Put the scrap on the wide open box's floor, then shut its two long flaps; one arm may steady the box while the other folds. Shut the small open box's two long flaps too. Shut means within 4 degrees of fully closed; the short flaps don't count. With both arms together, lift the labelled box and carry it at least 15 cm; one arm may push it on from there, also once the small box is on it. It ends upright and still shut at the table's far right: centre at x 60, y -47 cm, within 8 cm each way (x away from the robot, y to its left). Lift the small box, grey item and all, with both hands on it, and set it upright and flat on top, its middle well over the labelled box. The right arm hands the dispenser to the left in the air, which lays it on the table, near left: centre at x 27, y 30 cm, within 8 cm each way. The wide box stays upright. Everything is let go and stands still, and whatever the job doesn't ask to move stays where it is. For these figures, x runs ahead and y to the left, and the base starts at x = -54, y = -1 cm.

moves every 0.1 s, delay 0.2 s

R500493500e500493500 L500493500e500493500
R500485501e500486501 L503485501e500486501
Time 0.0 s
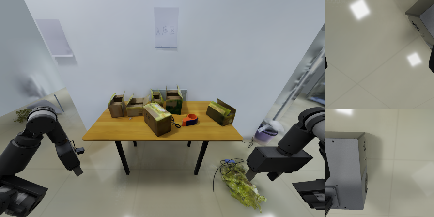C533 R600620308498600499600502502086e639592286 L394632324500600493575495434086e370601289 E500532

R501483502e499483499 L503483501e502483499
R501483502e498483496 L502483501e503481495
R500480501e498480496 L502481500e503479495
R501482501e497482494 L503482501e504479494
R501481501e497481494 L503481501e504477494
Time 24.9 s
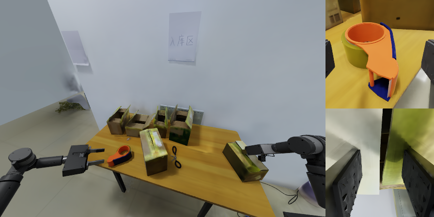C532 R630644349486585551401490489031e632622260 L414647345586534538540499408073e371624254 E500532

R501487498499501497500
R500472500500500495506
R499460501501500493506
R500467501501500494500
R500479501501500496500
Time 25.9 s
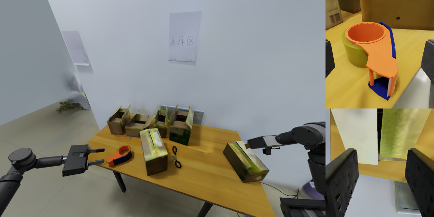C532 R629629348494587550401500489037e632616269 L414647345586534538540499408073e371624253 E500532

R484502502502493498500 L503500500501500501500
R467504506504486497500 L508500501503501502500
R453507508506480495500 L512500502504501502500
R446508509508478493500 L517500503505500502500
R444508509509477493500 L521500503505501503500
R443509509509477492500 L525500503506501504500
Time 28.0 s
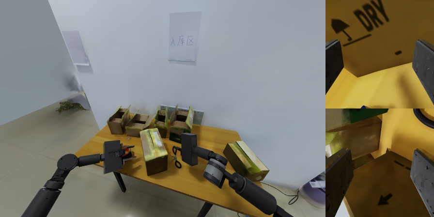C532 R522645366453552571505582443046e606626267 L459648352580537547527547416057e395635250 E500532

R490501501503497498500 L503499500
R497500500
hold
hold
hold
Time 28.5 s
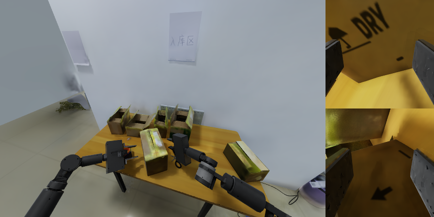C532 R513646368450548572515586452046e601625269 L461647353580537547526549417057e397635250 E500532

hold
R497499499 L504500501
R493499497 L507500501
R486497493 L515499502500501501500
R480497490 L522498503
R482498492 L518499502
R487499495 L512499503
R492499497 L508500502
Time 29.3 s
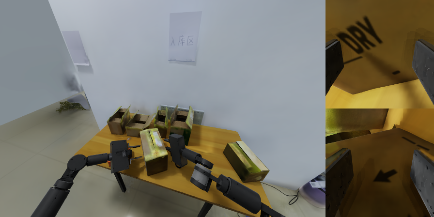C532 R507644365450548572515587452046e597625269 L469648353580538547525549417057e401635251 E500532

R496500498 L504499502
R497500499 L502499501
R498500499
R498500498
R498500498
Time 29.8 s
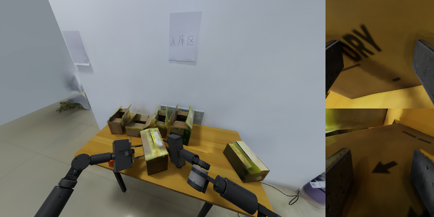C532 R506644365451549573515587452046e595625269 L471648354579538547526549417057e403635252 E500532

R498500498
R498501498
R498501498
R498500498
R498500498
R498501499
R497500499
R498500498
R498500498
R498501498
R498498498 L501498499
R498496499 L501496499
R498489499500500501500 L500488500
R497481499 L500481501
R497470498499499502500e504489515 L500469502500502500500
R497461498499498503500e505486519 L499460502500503500500e489490522
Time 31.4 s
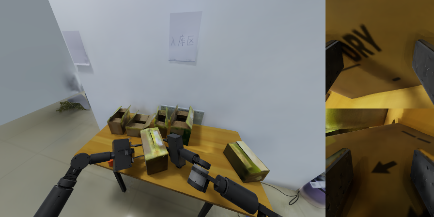C532 R506642364452549572515586452046e595624270 L471646354579539547525549417057e403634254 E500532

R498456498500498503500 L500454502500503501500e489488525
R498454497499499503500 L500453502500503501500
R498453498499498503500 L500452502500503501500
R498452497500498504500 L500452502500503501500
R499452497500498504500 L501452502500503502500
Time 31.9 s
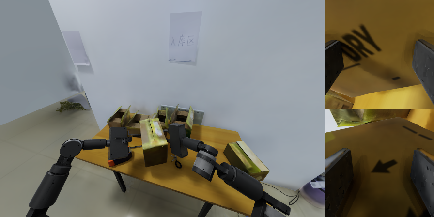C532 R505620364448548571512586451046e595617279 L470624355581540543520549415057e399628266 E500532

R499453498499498503500e502475522 L502452502500502502500
R501453498499497503500e502473522 L503452503500502502500
R502453499500497503500 L505452503500502503500
R504456502500497503500 L508455505500500504500
R507460503499497503500 L510458506500498504500
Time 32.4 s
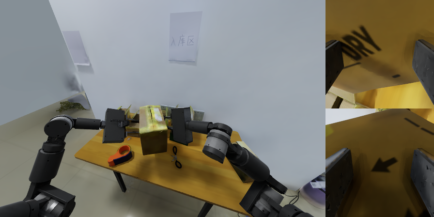C532 R507595364443545569508586450046e596606289 L471598357581544539515549414057e398615283 E500532

R507474504500497502500 L510472506500498503500
R505487505 L509486506499498503500
R502495502 L505492503
R499498499e496502499 L502496501
R498500498e495503498
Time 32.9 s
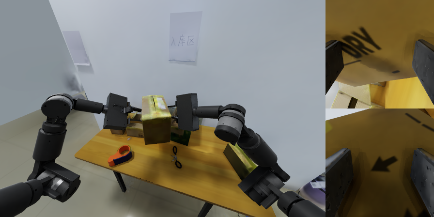C532 R511581366439544567508586450046e597598294 L475584360576550541513549414057e400601294 E500532

R497500498
R497500498
R498499498
R498499498
R497500499
R497500499
R498499498
R498499498
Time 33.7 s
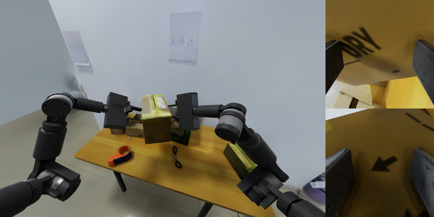C532 R511581367439544567508587450046e597598294 L475584360576551541513549414057e401601295 E500532

R498500498
R497499498
R497499498 B505495495
R498500498 B508492490
R498500498 B512489486
R497499498 B514486484
R497499498 B514486483
R498500498 B514486482
R498500499 B514486482
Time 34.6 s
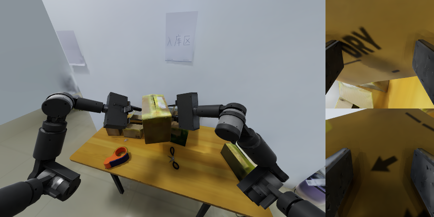C532 R509578368440543567507587451046e594596295 L473582363576551540513549414057e398598297 E500532

R497499499 B514486482
R498499498 B514486482
R498500498 B514486482
R497500498 B514486482
R497499498 B514486482
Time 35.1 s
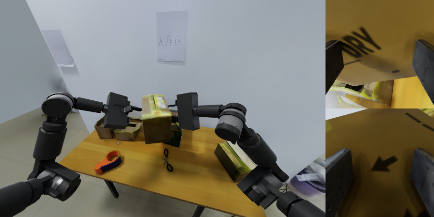C532 R504579368439544566508587451046e590596295 L468582362576551541514549414057e394599295 E500532

R498499498 B514486482
R498500498 B514486482
R497500498 B514487482
R497499499 B515487482
R498500499 B515487482
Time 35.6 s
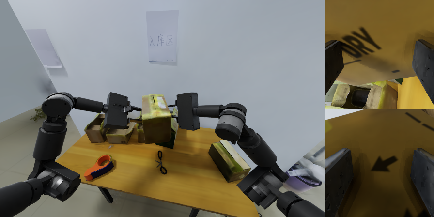C532 R510580371439544567508587451046e596598298 L474583365576551541513549414057e400600299 E500532

R498500498 B515486482
R498499498 B514486482
R497499498 L501499499 B514486482
R497500498 B514486482
R498500498 B514486482
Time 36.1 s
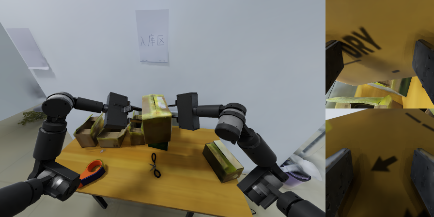C532 R513582372440543567507587450046e598600298 L477585366577551540512549414057e402602301 E500532

R498499498 B514486482
R497499498 L501498499 B514486482
R497500498 B514487482
R498500498 B514487482
R498499499 B514487482
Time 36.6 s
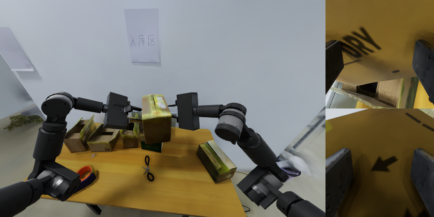C532 R511579369439544567508587451046e596596297 L475582363576551541514549414057e401599297 E500532

R498499499 B514486482
R498499498 B515486482
R497500498 B515486482
R497500498 B515486481
R498499498 B514487482
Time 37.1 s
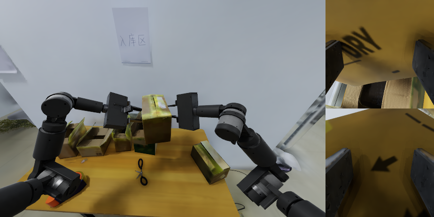C532 R510579370439544566508587451046e596597298 L474582363576551541514549414057e400599297 E500532

R498499498 B514487482
R497500498 B514487482
R498500499 B514487482
R498499498 B514486482
R497499498 B514486482
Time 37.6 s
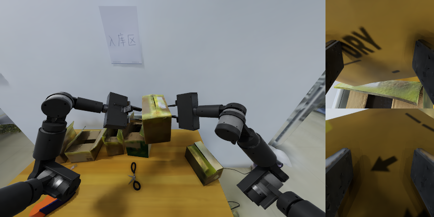C532 R509578369440544567508587450046e595596296 L473582363576551540513549414057e399598298 E500532

R497500498 B514486482
R498500498 B515486482
R498500499 B515487482
R498499499 B515487481
R497499498 B515487481
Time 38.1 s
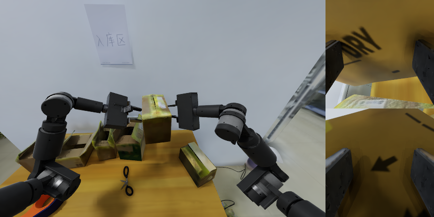C532 R510577368440544567507587450046e595595295 L474580362576551540513549414057e399597296 E500532

R497500498 B511490487
R498500498 B507493492
R498499498 B504497496
R498499499
R497500499
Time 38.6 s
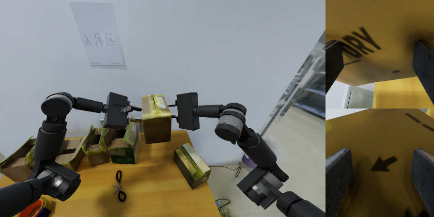C532 R510580369439544566508587451046e596598297 L474584363576551541514549414057e400601297 E500532

R497500498
R498499498
R498499498
R499502499 L501501501
R500504500 L501503502
R501512504 L503511504500498501500
R502520508500500499500 L505519507499496503500
R504529517500500497500 L507528513498492505500
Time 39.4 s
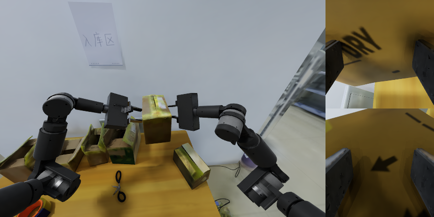C532 R508578375439543566508587450046e594595302 L471581369575551542514550414057e398597301 E500532

R505535525500501496500 L508534519498489506500
R508537528500500496500e500510493 L511537521499489505500
R510538528501499496500e502510493 L514537521499490504500
R512539527501498498500 L516538521499491503500e506507495
R513539526500498498500 L517538520499491502500e504506496
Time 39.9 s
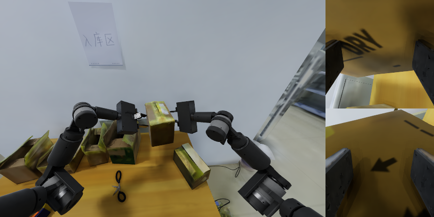C532 R511595387442547567514586452046e596600299 L476598377562559552523550416057e403602298 E500532

R513539525500498498500 L518539519499492501500
R514539524500497499500 L518540518499493501500
R514541522500497500500 L518541516499493501500
R514541520500498500500 L518541515500494501500e507501499
R512543517499498500500 L518541512500495500500e503499501
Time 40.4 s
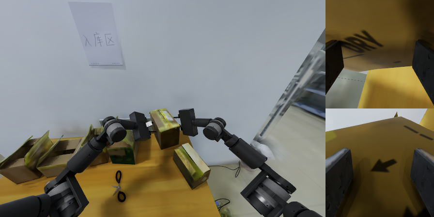C532 R519617401441548565520587454046e599602297 L485620388551562560534549420057e409607295 E500532

R510542514499498500500 L513541511500496501500
R506532509 L509533507
R503523505 L506524503500498500500
R500514502 L503514501e494497503
R499507500 L501507500e489494507
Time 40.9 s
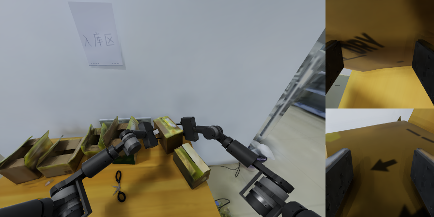C532 R525638409440549563523587455046e597602297 L492641393546563563539550422057e413608294 E500532

R499502500 L497502500
R502500501 L497500498
R510497505 L490498494
R517495508 L482495491
R514494507 L484495493e480502499
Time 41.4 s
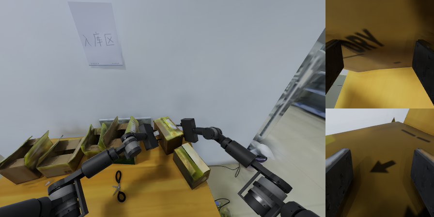C532 R526640409439548563522587455046e596602297 L491642393546562564539551423057e410608295 E500532

R511496506 L488499495e485500500
R506498503 L494498498
R502499501 L498500499
hold
hold
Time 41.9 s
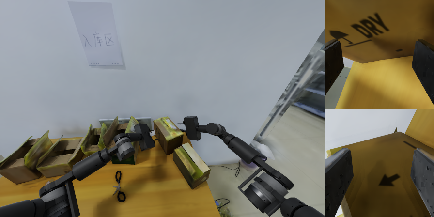C532 R531638412438548562522587455046e598600299 L486640390546561564540550423057e404609294 E500532

hold
R503501494 L504500493498500498500
R507503487 L507500486496499496500
R517508474 L515502471493498492500
R524512463 L522503458490498489500
R528516456 L525505452489499487500
R532517454 L527507450488499486500
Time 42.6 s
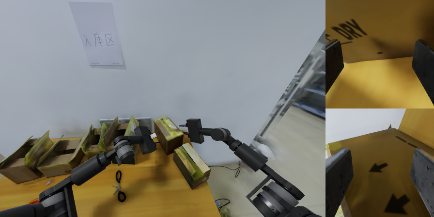C532 R535640404438547563521587455046e606606292 L490640381550562560546540421057e405613290 E500532

R531517454500499499482 L528511450488499485500
R529516453500499499482 L528514450488499484500
R529516453499500500465 L529516452488501483500
R531516453499500500469 L530520452487502482500
R528514456500500500493 L530521458487503482500
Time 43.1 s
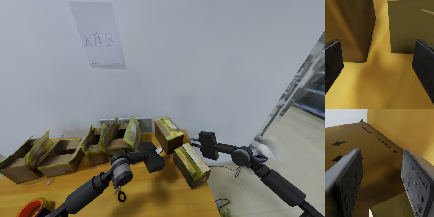C532 R551647380438548562522587456018e625618270 L506646354567557548554507416057e408625274 E500532

R527515458 L529523463488505482500
R519510470 L520518474492504488500
R512507482 L511511486495502493500
R506503492 L506505493498501496500
R501501498e497502497 L501501499
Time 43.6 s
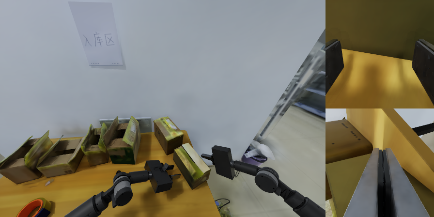C532 R564654360438548562522587455000e637619250 L520656335584543533546476414057e407631263 E500532

Re496503499
hold
hold
hold
R497500499 L503500501
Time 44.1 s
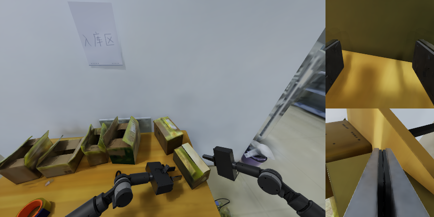C532 R565654359438548562522587455000e637619248 L521657334585541532545474414057e407631262 E500532

R493500498 L506500502499499500500
R486501494500498500500 L513501505499497500500
R479502491500496500500 L520502507500497500500
R482501492 L516500506
R488500494 L511500505
R493500496 L507499504
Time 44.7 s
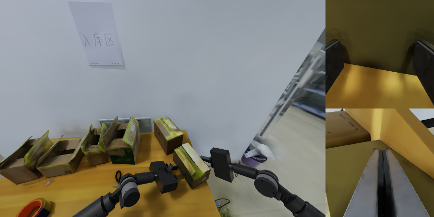C532 R559654357437548561524587456000e635621247 L527658337584542534547474416057e413630263 E500532

R496500498 L504499503
R496501498 L502499501e497498505
R497500498 Le496499504
R497500498
R497501497
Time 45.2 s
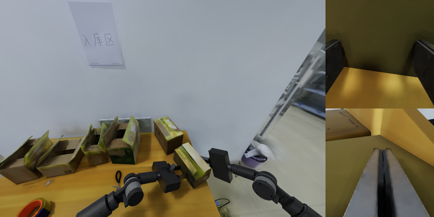C532 R558654356438548562525587457000e633622247 L530659337584542534547474416057e415629264 E500532

R497500498
R497500498
R496500498
R497500498
R497500498
R497500498
R497500497
R496500497
R496500498
R497501498
R497501498
R497498498 L499497501
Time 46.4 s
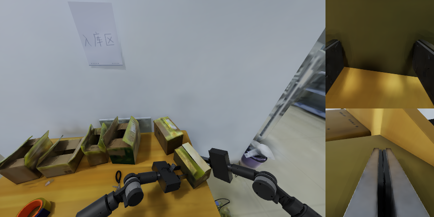C532 R558654356438548562525587457000e633622247 L530659337584542534547474416057e415629264 E500532

R498496498 L499495500
R498487499 L499486501
R497479501 L499478503
R497467503501500501500 L499466505
R497457503502499502500 L499456506500499499500
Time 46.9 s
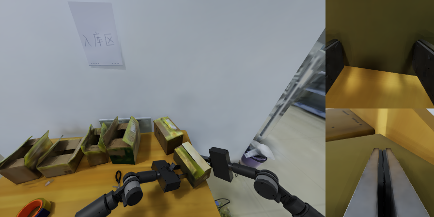C532 R558650356437548561525587457000e634621248 L529655337584543534547474416057e415629265 E500532

R496456504503499502500 L499455506
R496458504503500503500 L498456506e497490520
R496470502502500502500 L498468505e493491520
R496482501501499501500 L498480504
R497492500 L499490502
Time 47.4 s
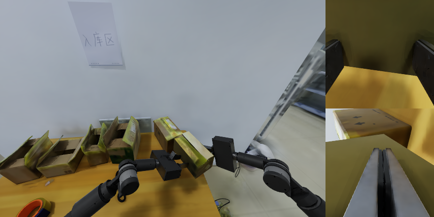C532 R557629359436543564522590461000e635619253 L528634340584542534547474416057e416626271 E500532

R497497499e495503499 L500497502
R497500498e495504498
R497500498
R497500498
R497500498
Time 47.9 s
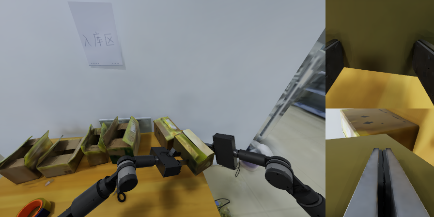C532 R557626359436542564522590462000e634619255 L528630341584542534547474416057e415625274 E500532

R497500498
R497499498
R497499498
R497500498
R497500498
R497500498
R497500498
R497499500 L499498502
R496497501 L498496503
R499491496499498502500 L500490498500500499500
R501485491498497503500 L503484493500501498500
R505477483498496504500 L507476487500502499500e500495508
R509472477497494504500 L509471482500503499500e503492511
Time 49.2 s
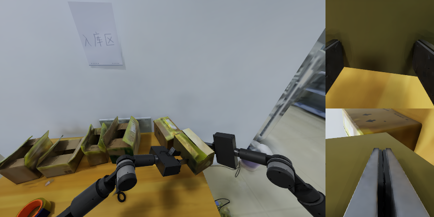C532 R557623359434542562521590462000e635618256 L528628340584542534547474416057e415624275 E500532

R499472495498493505500 L499470501500504500500
R488474515500494506500 L488472521499505501500
R480483528501496505500 L481482532499504502500
R475491536502499503500 L478492538499502503500
R474494539503501501500 L477495541498501503500
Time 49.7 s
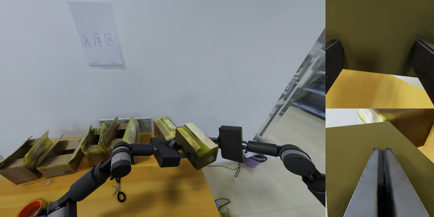C532 R556611359425538555518591462000e638614262 L526614342586542527541474412057e413616286 E500532

R474496539503501501500 L476496541498500502500e480470526
R473497539504501501500e469499528 L476496540498500502500e482469524
R472498540504502501500e467498526 L476497542499500503500
R473497540504503501500 L477498541498499503500
R473497539504504500500 L476498540497499503500
